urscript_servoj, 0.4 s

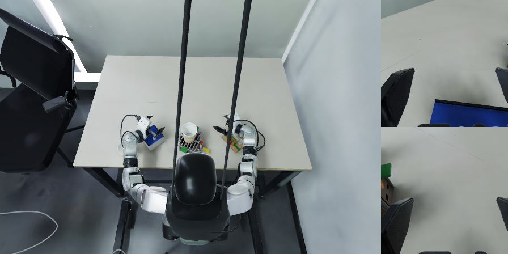R joints -54 -28 -1 49 10 14 59, 429 -130 78, 60 71 -37, 75 -66 -6, 82. L joints -36 42 6 22 -17 17 -52, 402 184 110, 74 -61 -28, -65 -75 -10, 82. Camera -163 33 1019, 51 -1 -86, 1 -100 2
servoj([-0.9340, -0.4933, -0.0152, 0.8616, 0.1832, 0.2421, 1.0235]) # right
rq_move(0) # right
servoj([-0.6277, 0.7289, 0.1030, 0.3771, -0.2948, 0.2985, -0.9046]) # left
rq_move(0) # left

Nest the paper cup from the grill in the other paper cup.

servoj([-0.8081, 0.7979, -0.0164, 0.2826, -0.3113, 0.5338, -1.0455]) # left
